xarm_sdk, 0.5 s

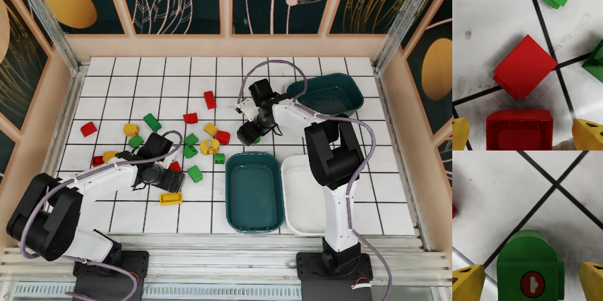R 423 -95 27, 26 24 -94, 68 -74 0, 70. L 255 178 31, 32 -12 -94, -35 -94 -1, 76. Camera -163 -23 964, 48 2 -88, 1 -100 -1
right.set_servo_cartesian([423.1, -94.6, 27.0, -179.9, -20.3, 42.5])
right.set_gripper_position(640)
left.set_servo_cartesian([254.9, 178.4, 30.7, -179.7, -19.9, -20.7])
left.set_gripper_position(695)

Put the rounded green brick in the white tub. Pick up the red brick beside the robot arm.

right.set_servo_cartesian([423.0, -94.2, 13.9, -179.5, -20.7, 41.6])
right.set_gripper_position(272)
left.set_servo_cartesian([259.8, 177.0, 20.7, -179.4, -20.0, -21.4])
left.set_gripper_position(333)
